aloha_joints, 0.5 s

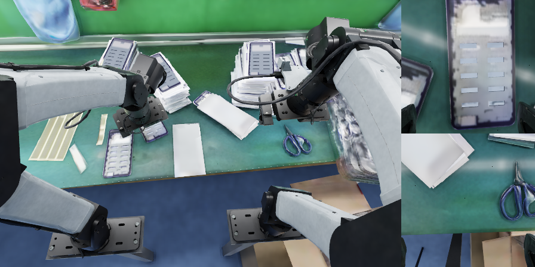R joints -12 62 59 -70 -4 -14, 209 -242 164, 29 1 -96, 5 -100 0, 98. L joints -25 86 49 -36 -13 -48, 293 115 55, 36 9 -93, 41 -91 7, 84. Camera -91 -5 562, 55 -8 -83, -8 -100 4
[-0.437, 1.507, 0.859, -0.621, -0.233, -0.839, 0.86, -0.202, 1.076, 1.022, -1.230, -0.067, -0.242, 1.00]

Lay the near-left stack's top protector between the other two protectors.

[-0.477, 1.594, 0.920, -0.589, -0.235, -0.886, 0.85, -0.202, 1.076, 1.022, -1.230, -0.067, -0.242, 1.00]
